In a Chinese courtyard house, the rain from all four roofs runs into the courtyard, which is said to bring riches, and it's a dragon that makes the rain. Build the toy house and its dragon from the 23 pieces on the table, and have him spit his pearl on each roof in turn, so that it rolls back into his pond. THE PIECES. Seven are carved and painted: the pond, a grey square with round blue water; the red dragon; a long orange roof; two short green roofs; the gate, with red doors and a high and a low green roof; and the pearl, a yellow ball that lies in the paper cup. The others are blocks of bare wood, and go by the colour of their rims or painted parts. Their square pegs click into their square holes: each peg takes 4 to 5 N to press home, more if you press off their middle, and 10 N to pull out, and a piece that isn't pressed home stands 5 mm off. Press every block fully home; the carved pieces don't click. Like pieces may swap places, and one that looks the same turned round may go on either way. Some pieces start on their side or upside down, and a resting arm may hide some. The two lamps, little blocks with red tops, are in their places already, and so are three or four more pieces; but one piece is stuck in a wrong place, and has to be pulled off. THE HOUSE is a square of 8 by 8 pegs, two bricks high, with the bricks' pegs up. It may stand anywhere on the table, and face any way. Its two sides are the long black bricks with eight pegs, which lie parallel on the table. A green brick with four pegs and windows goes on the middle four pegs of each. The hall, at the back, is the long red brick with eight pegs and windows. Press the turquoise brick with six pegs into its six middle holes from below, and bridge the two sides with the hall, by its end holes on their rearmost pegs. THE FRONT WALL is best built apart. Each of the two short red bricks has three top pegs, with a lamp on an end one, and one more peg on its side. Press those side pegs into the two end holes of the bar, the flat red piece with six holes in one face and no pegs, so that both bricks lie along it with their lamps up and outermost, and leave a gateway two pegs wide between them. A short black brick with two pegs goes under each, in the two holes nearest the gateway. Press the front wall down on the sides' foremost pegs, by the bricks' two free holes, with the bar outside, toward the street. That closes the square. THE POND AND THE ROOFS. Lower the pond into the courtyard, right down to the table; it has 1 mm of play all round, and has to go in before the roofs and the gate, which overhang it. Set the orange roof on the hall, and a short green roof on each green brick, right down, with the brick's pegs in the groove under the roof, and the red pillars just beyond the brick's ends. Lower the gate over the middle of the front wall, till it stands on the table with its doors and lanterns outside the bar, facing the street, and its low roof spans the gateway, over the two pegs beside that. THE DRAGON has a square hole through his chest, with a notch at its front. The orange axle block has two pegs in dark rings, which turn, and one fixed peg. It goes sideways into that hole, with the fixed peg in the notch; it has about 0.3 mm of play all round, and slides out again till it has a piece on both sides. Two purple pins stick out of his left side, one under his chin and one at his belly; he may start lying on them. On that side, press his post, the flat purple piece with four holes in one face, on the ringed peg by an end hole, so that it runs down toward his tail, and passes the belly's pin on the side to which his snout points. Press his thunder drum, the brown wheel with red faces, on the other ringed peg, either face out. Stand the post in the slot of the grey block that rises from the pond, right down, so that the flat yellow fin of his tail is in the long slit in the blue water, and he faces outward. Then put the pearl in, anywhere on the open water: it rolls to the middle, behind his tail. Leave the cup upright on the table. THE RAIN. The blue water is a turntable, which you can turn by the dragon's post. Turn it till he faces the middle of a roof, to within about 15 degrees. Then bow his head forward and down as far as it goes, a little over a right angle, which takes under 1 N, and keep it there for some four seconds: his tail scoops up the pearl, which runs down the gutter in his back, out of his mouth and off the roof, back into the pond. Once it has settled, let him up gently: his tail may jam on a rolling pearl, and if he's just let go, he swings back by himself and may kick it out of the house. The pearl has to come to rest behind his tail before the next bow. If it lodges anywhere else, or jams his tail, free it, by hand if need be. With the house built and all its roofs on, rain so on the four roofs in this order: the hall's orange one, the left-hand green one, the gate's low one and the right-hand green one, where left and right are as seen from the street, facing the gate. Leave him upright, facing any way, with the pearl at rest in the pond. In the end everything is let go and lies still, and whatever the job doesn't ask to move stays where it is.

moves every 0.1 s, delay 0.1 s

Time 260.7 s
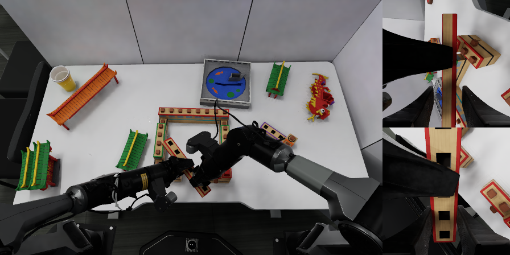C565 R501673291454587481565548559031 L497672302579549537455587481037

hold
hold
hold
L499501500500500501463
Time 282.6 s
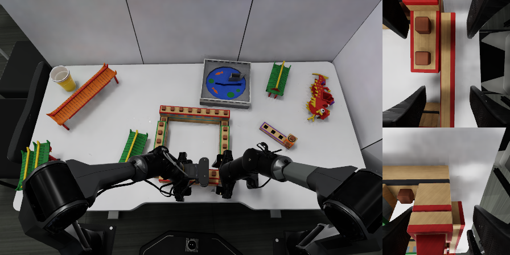C565 R517702298458591504491500400074 L495703297526597502495504400080

L500500500500500500526
L500500500500500500509
hold
hold
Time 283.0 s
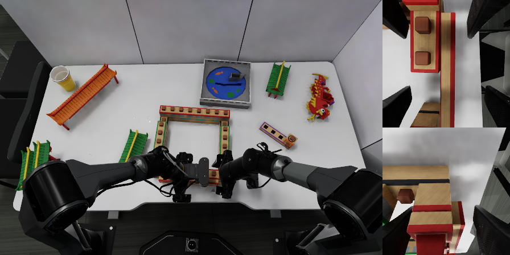C565 R517702299458591504491500400074 L495703297526597502495504400097

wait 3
L497492500
R499499501 L495483500
R503491501 L492475500
R507482500 L490470500
R512471499 L474476506499501507500
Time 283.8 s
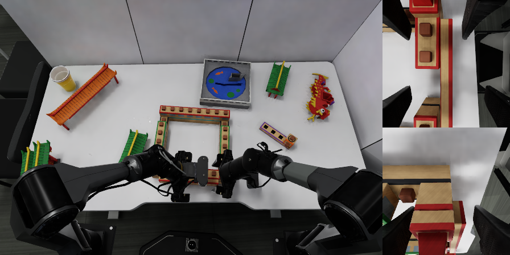C565 R518700299458591505491502400074 L494696297527596502493504400097

R516464498 L461483511498501514500
R517466497505490499500 L459497512498501516500
R516470498511481498500 L464507510498501515500
R517472499519469496500 L479515506499501509500
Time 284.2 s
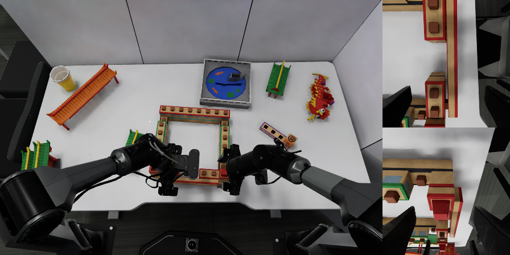C565 R522690299458590507498507400074 L482692300513599500491501400097

R519471500524462494500 L491521504500500504500
R522471500527457492500 L498525501
R523472500528456490500 L500528500
R524474500529456488500 L500526500
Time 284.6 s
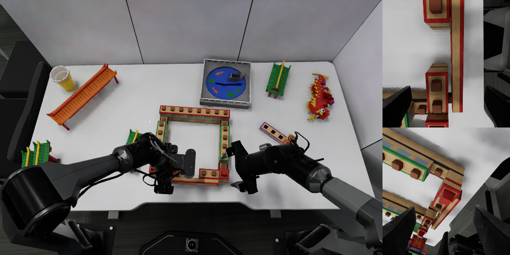C565 R528680300460590515541532414074 L480698302510599500492501400097

R525474501529456486500 L500524500
R527475501529457484500 L500517499
R528476500529457482500 L499511498
R529476501528458480500 L499508498
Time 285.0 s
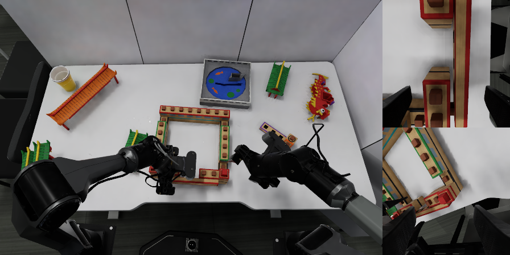C565 R536672301464590526579544457074 L481702302510599500492501400097

R530477500528458479500 L498507498
R531479500527459476500 L498507497
R531479499527460475500 L498507497
R529484498523466476500 L498507498
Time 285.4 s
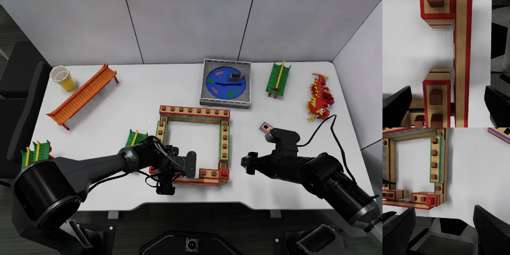C565 R545664301471587539596528509074 L481702302510599500492501400097

R527487498519471477500 L499507498
R520494497513479483500 L499506498
R515498497508485487500 L499506498
R508502497504492493500 L499506498
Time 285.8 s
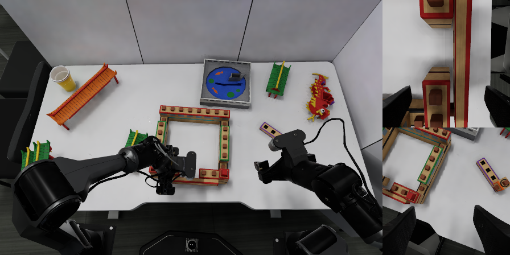C565 R551660301476585547593505538074 L481702302510599500492501400097

R505502498502496496500 L499506498
R503502498 L499506498
R502502498 L499505498
R502501498 L499504498
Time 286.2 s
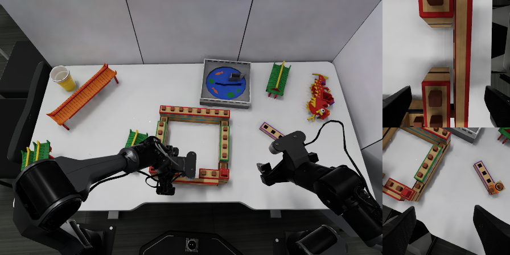C565 R552660301477585548592502540074 L480703302510600500492501400097

R501501498 L499502499
R501501498
R501501498
R501501498
R501501498
R501501498
R501501498
R501501498
R501501498
R501501498
R501501499
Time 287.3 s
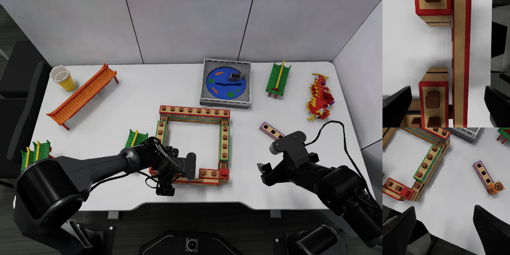C565 R552660301478585548592501540074 L480703301510600500492501400097

hold
hold
L500500500500500500460
L500500500500500500460
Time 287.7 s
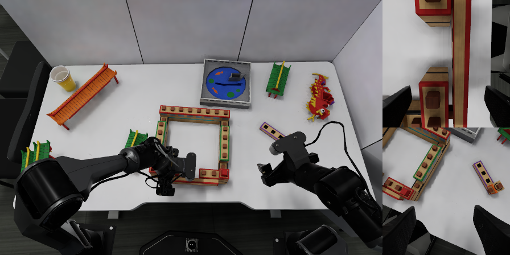C565 R552660300478585548591501540074 L480703301510600500492501400083

L500500500500500500460
L500500500500500500460
L499501497499500501460
L500500497498500501460
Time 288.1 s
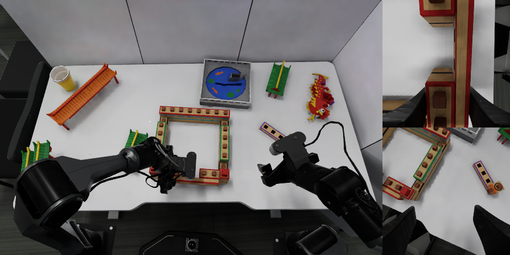C565 R552660300478585548591501541074 L481703303510599502491502400047

L500500497498500501460
L499500497499500501460
L499500497
L500500497
L500501497
L499500497
L500500497
L500500497
L499501497
L500500497
L500500497
L500500497
L500500497
L500500497
L499500497
L499500497
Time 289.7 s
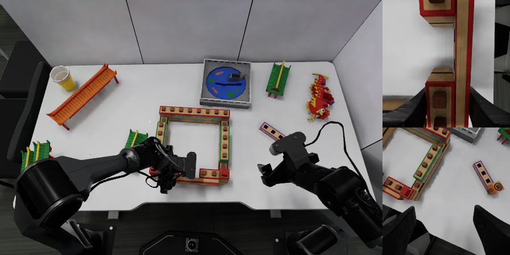C565 R552660300478585548591501541074 L481703302510599502491503400047

L499500497
L499501497
L499501497
L499500497
L500500497
L500501497
L499500497
L499500498
L499500498
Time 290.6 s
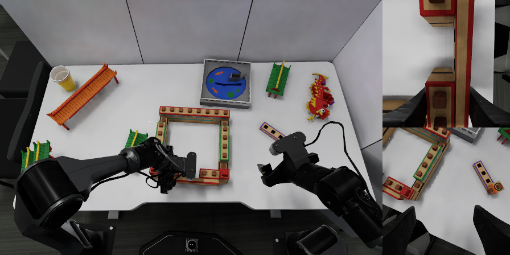C565 R552660300478585548591501541074 L481703302510599502492503400047

R497494505499498499460 L499500498499500500540
R495488510498496498460 L499500498499500500540
R485488533496488495462 L499500498499500500540
R477493553494480492481 L499500500499500500525
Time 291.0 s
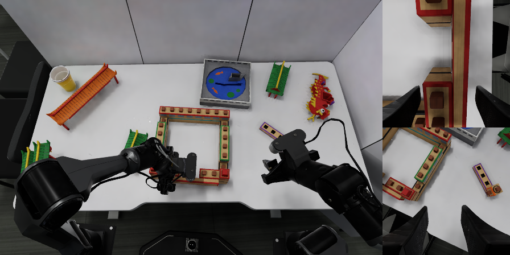C565 R551657304477586546589499545030 L481703302509600501491502400088

R474508569493475492493 L500500500499500500510
R476519575493474493500
R481530577494474495500 L500490502
R484532577496474498500 L500479502
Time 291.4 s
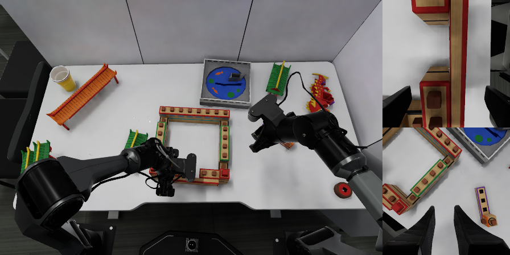C565 R542664331474592528570498571024 L480703301507600499491499400098

R485536577498472500500 L498463505501497498500
R485537576499471502500 L498451510503495496500
R483537573501467505500 L486446526507480493500
R481537570502464508500 L475446541509465490500
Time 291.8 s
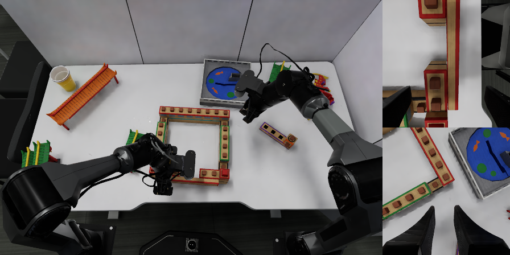C565 R538675354465592519547500588024 L478692302510600500496501400098

R480536556503467509500 L464451550511453488500
R481537542503471509500 L458455552512449487500
R485529523502480506500 L453460549513448486500
R488521512501488504500 L449462547514448486500
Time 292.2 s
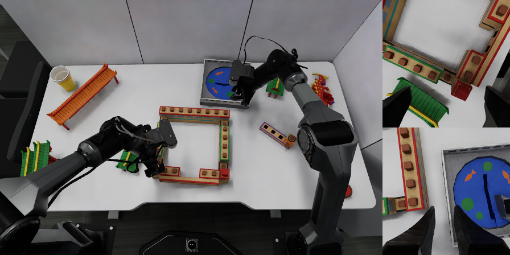C565 R533688370453588508516499599024 L466678316517597517549507413098

R493511504500495502500 L445465543515448485500
R497504502 L442466540516449485500
L446471532516455486500
L451474527515461487500
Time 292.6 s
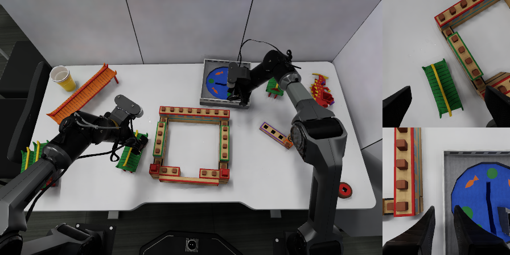C565 R532691371452587507512499599024 L448670327514591538589505454098

L464481519513472490500
L474486514510480493500
L485489510508489496500
L491490508506494498500
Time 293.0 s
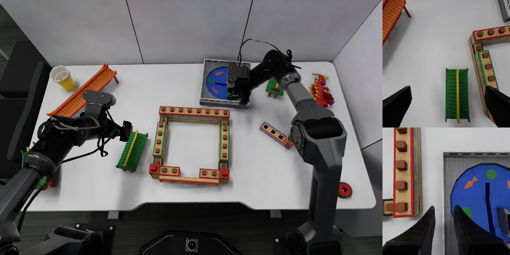C565 R531690371451587507512499599024 L440667330511587548598500479098

L494491507505497500500
L496491507505498500500
L496491507505499500500
L496491506505499500500
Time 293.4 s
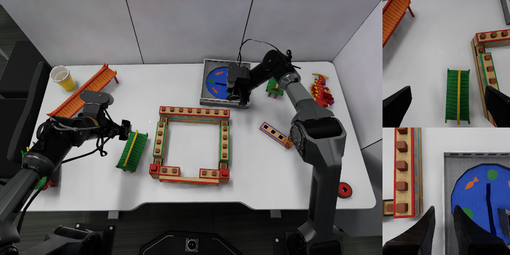C565 R531691371451587506512499599023 L439667331510587548598500480098

L497491506505499500500
L497491506505499500500
L497491506505499500500
L496491507505499500500
L496491506505499500500
L497491506505499500500
L497491506505499500500
L497491506505499499500
L497491507505499499500
L497491506505499500500
L497491506505499500500
L497491506505499500500
L497491506505499499500
L497491506505499499500
L497491506505499500500
L497491506505499500500
L497491506505499500500
L497491506505499499500
L497491506505499499500
R496506500 L497491506505499500500
R492513500 L497491506505499500500
R489520501 L497491506505499500500
R486525501 L497491506505499499500
R485525501 L497491506505499499500
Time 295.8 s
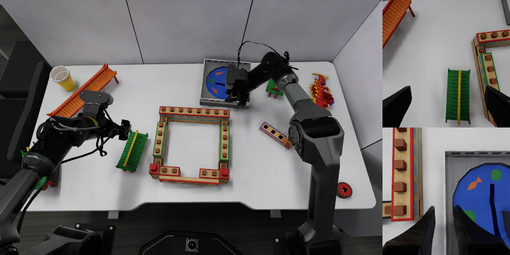C565 R529695371451587505511501599023 L439667331510587548598500481098

R486522502 L498491506505500500500
R491514502 L498491506505499500500
R495507502 L498491506505499500500
R498503502 L497491506505499500500
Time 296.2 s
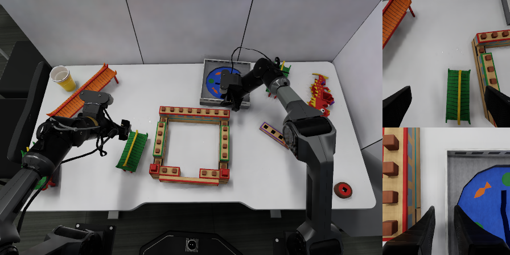C565 R526700371451587504511501599023 L439667331509587548598500481098

R498501502 L497491506505499500500
R498501502 L497491506505499500500
R498501501 L497491506505499499500
R498502501 L497491506505499499500
R498502501 L497491506505500500500
R499501501 L498491506505500500500
R498501501 L498491506505500500500
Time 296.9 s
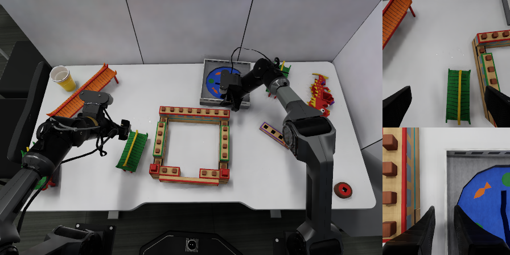C565 R526700371451587505511501599023 L438667331509587549598500481098

R498501501 L498491506505500500500
R498501501 L497491506505500500500
R499501501 L497491506505500500500
R499501501 L498492506505500500500
R499501501 L498493505504499499500
L498493505504499499500
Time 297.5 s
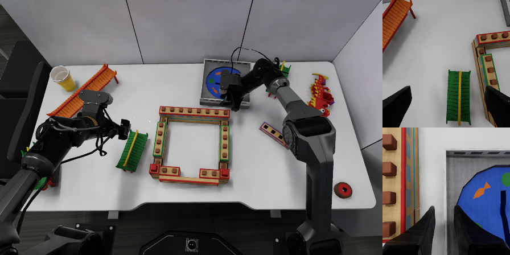C565 R526700371451587505511501599023 L438666331509586550598500481098

L498494504503499500500
L499494504503500500500
L499494504503500500500
L498494504503499499500
L498494504503499500500
L498494504503499500500
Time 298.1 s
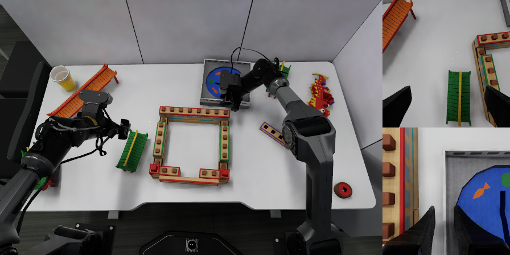C565 R526701371451587505511500599023 L438666331509586550598500481098

L498494504503500500500
L498494504503499499500
L499494504503500499500
R500500500499499500477 L499494504503500500500
R500500500499499500477 L499494504503499500500
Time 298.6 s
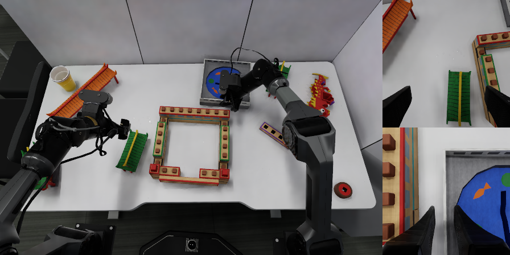C565 R526701371451587505512500599010 L438666331509586550598501480098

R500500500500500500490 L499494504503499499500
L498494504503499499500
L498494504503499499500
L499494504503500500500
L499494504503499500500
L499494504503499500500
L498494504503499500500
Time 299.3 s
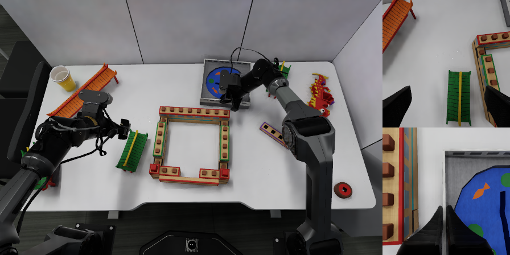C565 R526701372451587506512500599003 L438666331509586550598500481098

L498494504503499499500
L498494504503500499500
L498494504503500500500
L499494504503500500500
L499494504503499499500
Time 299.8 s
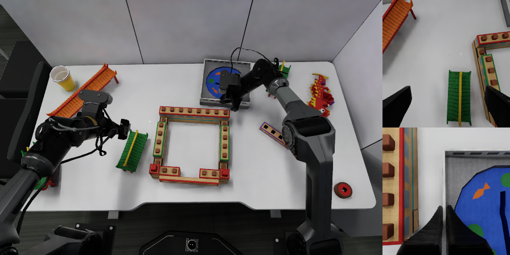C565 R526701372451587506512500599003 L438666331509586550598501481098

L499494504503499499500
L499494504503500500500
L499494504503500500500
L499494504503499500500
L498494504503499499500
L498494504503499499500
L498494504503499500500
L499494504503500500500
L499494504503500500500
L499494504503499499500
L498494504503499499500
L498494504503499500500
L499494504503500500500
L499494504503500500500
L498494504503499499500
L498494504503499500500
L499494504503500500500
R500490500 L499494504503500500500
R500480500 L498494504503499499500
R493456498503501501497 L498494504503499500500
R485432495506502502497 L499494504503500500500
R470420481508503503497 L499494504503500500500
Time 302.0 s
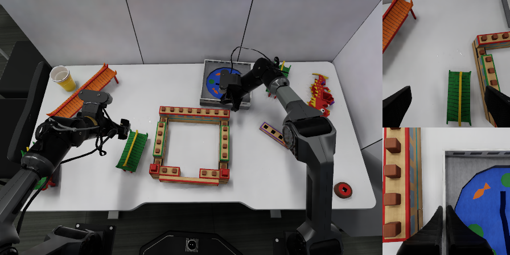C565 R525695369451587504513502599004 L438666331509586550598500481098

R457417469509502503497 L498494504503499499500
R449433452506501503497 L498494504503499500500
R447447444505500503497 L498494504503499500500
R452463436503500503497 L499494504503500500500
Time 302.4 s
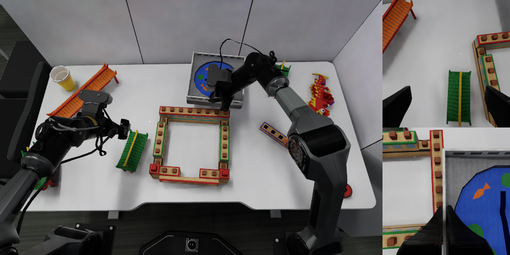C565 R510675353450586506512500599004 L438666331509586550598500481098

R457472432503500502497 L498494504503499499500
R464483429503500502497 L498494504503499499500
R469490428503500502497 L498494504503500500500
R478500433503500502497 L499494504503500500500
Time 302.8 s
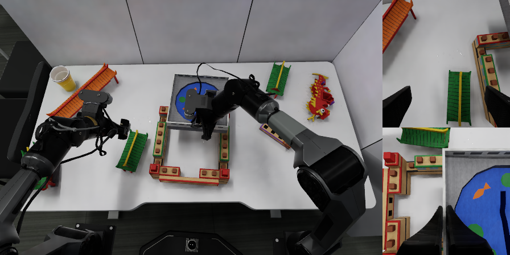C565 R497672326451587501508503600004 L438666331509586550598500481098

R484508438503500502497 L499494504503500500500
R490513460504500502497 L499494504503500500500
R493514478504501502497 L499494504503499500500
R493509497505502504497 L499494504503499499500
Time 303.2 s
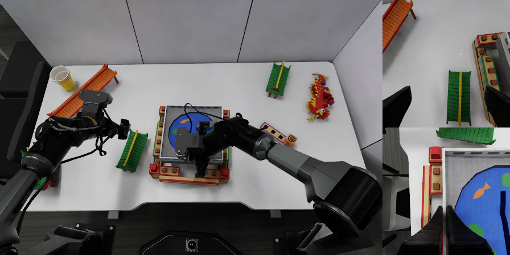C565 R495681305454589497505506600004 L438666331509586550598500481098

R493504507506503505497 L498494504503499499500
R493498510506502504497 L498494504503499499500
R493498510505501503497 L499495504503500500500
R494497509504501503497 L499495504503500500500
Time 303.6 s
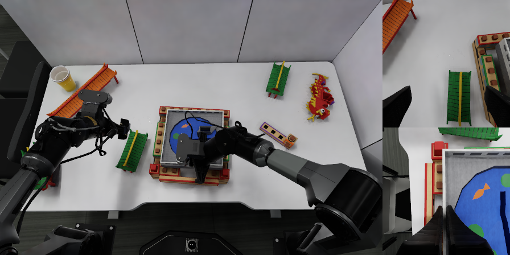C565 R494682305453588500507504600004 L438666331509586550598500481098

R494496509504501503497 L500495504503500500500
R494496509504501503497 L499495504
R494496510504501502497 L499495504
R494496510504501502497 L499495504
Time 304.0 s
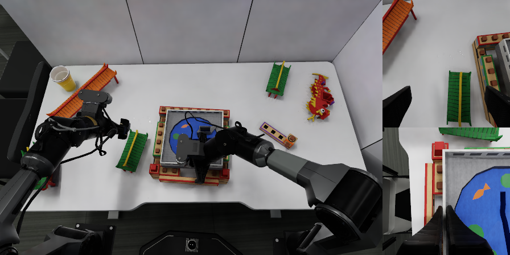C565 R494682305452588500507504600004 L438666331509586551598500481098

R494496510504501502497 L499495504
R494496510504501502497 L499495503
R494496510504501503497 L499495503
R494496510504501502497 L499495504
R494496510504501502497 L499495504
R494496510504501502497 L499495504
R494496510504501502497 L499495503
R494496510504501502497 L499495504
R494496510504501502497 L500496503
R494496510504501502497 L500496503
R495496509504501502497 L500496503
R496497508503501502497 L499496503
R497497505 L499496503
R498496502 L499496503
